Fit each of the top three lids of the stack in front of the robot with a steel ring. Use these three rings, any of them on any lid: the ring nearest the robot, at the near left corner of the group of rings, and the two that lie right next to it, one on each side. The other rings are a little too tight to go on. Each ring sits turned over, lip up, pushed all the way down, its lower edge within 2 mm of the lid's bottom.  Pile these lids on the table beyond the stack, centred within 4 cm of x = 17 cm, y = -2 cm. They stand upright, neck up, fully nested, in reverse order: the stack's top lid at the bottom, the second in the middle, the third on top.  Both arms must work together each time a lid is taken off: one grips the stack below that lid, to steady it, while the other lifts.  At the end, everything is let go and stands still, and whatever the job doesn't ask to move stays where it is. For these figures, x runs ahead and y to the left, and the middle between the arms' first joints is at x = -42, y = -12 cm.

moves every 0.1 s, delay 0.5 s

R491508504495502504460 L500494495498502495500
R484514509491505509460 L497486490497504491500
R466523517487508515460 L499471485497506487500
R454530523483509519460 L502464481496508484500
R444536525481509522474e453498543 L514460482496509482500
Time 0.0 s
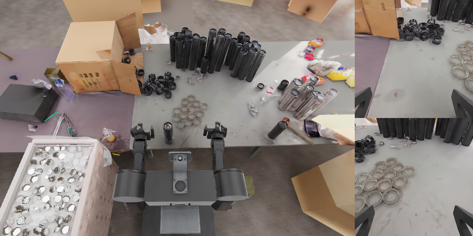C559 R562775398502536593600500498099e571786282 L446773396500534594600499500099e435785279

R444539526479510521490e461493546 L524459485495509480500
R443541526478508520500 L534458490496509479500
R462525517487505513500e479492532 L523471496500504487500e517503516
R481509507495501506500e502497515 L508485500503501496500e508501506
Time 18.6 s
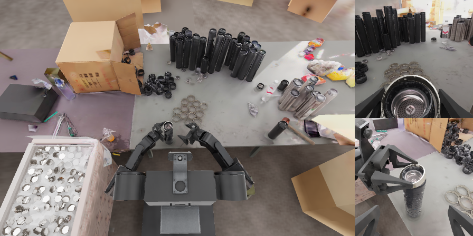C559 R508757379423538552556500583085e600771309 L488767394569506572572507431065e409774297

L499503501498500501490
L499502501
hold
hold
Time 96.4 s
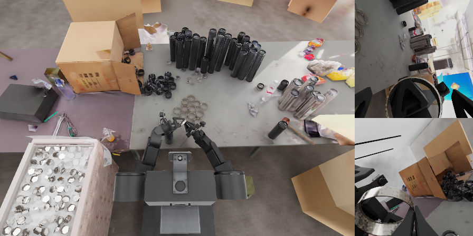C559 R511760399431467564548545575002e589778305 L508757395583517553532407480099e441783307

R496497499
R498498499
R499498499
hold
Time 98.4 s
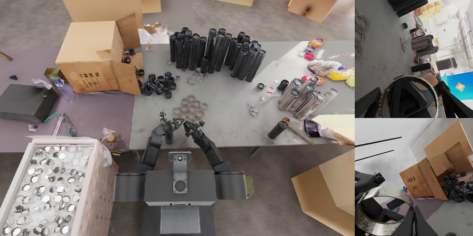C559 R510760399431466564547546575002e587779306 L509756395582518555536409477076e440783307

R501501501500500500523
R501501501500500500523
R500500500500500500517
hold
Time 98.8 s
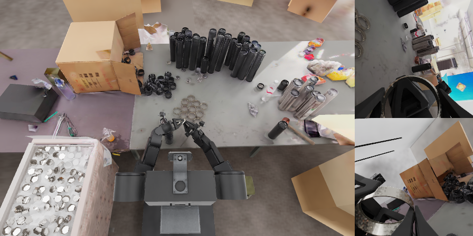C559 R510759399432465564547546575002e587779306 L508756395582518555536410477065e439783307

hold
hold
hold
R506503495
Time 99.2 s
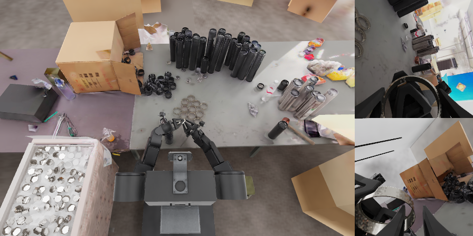C559 R510759399432465564547546575022e587779306 L508756395582518555536410477065e439783307

R511505489
R518510477499499492500 L493498502503500502490
R522514465499498485500 L486497505506500504490
R517506463500497476540 L480500506513499511490
R505498468499495471540 L478503505519499516490
R493485471502492471540 L479507502522500518490
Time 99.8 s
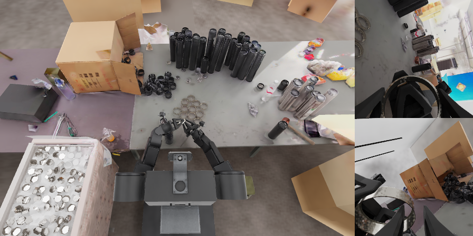C559 R510759399432465564547546575023e588778305 L508756395582518555536410477065e439783307

R487486473502492470529 L481511500523500519490
R484488480501492472517 L482515498522501519490
R482486485502492475506 L482521497521500519490
R485492493503494480500e498496525 L482524498520500519490
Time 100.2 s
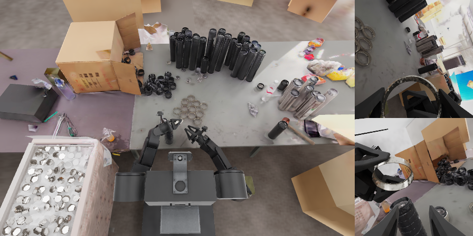C559 R516766388424487563556536575047e598775297 L503755396580519558545418464065e433781307

R486497497502495485500 L483525497520500519490
R492500499501497492500 L485525498519499518490
R492494499502498499500 L487527497517500516490
R497496499 L492525498511501511490
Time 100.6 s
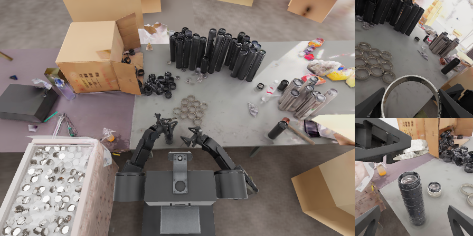C559 R512766380420524555559513579084e604771300 L495756396574516565564453439065e419777305

R496496498 L493525499504500507490
R496496498 L496516501502499504490e501502495
R496496498 L499511500e503503496
R498497499 L499506501
